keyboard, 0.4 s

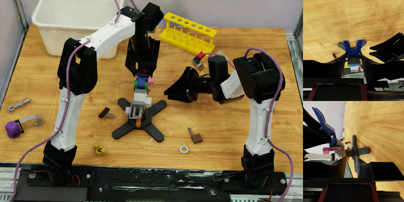R 66 1113 973, -90 29 32, 37 90 22, 29. L -28 1044 1014, 10 97 24, 99 -6 -15, 54. Camera 1199, 0 77 64, 100 0 0

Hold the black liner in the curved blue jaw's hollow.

L> d1 f2 q1 j2 x41
